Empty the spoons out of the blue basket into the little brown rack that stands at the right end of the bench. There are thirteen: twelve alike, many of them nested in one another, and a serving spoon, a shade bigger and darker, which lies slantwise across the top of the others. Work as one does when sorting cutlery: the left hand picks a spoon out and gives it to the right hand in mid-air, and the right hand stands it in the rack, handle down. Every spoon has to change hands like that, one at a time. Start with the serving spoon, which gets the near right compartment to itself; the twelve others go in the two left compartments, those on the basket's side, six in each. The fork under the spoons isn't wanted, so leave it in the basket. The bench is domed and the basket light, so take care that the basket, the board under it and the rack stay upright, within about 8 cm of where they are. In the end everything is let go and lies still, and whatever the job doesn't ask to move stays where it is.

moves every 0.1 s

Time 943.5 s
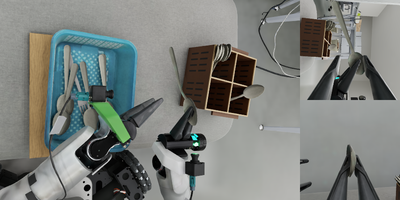C619 R590612236508451587600505493007e603633160 L568619241584495554496400497035e502631189

R548480512466498487493 L490505494531504508500
R553479517464502487493 L492513495531506517500
R557478521462506486493 L492519495530507524500
R561477529461511489493 L490526496523506531500
R564476536460516491493e540461559 L488532498517504536500
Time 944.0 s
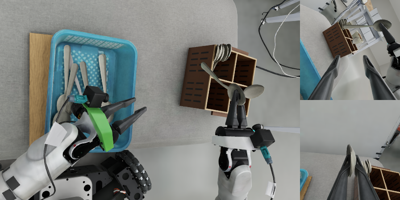C619 R616606246513511599598482489007e625621168 L563629238590508542531421448035e492627192

R568477542462521495493e531453567 L483536501509501539500
R569476546464524499493e520444569 L478539503504497541500
R554479538473521502493e505451556 L473537503499493541500
R544484531479518504493e493461548 L469536503494490541500e498493507
R525488518489510503493 L466533501492488538500e502495508
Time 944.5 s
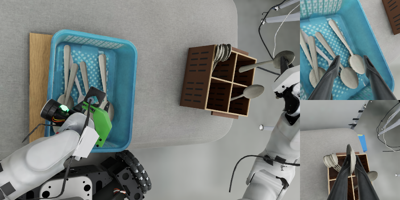C619 R643599264541558571591473470007e631601195 L548650240554569549583467455035e487622197

R507492508497504502493 L466529499490485536500
R502498503 L472521499492488529500
L479515497493489520500
Re504494497 L489509497496494510500
Re505493496 L498503498498498503500
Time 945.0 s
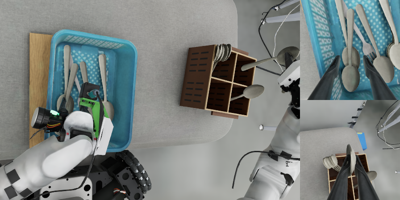C619 R644598265541560568591474468007e631598198 L536659239513588546596500473035e492626195

R502499499
Le504505495
Le503504495
L501501498
hold
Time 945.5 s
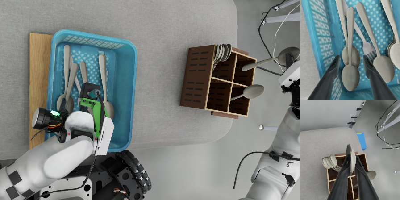C619 R644598265542560568591473468007e631597197 L536659239512588545596500473035e493627195

hold
hold
hold
hold
hold
